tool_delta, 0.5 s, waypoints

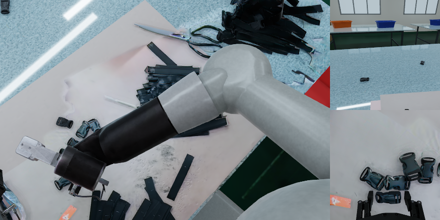R -209 970 146, -20 97 10, 41 0 91, 60. L -411 837 119, -59 29 76, 79 -2 61, 69. Camera 985, 0 95 31, 100 0 0

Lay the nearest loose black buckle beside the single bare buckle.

R500498500501501499441
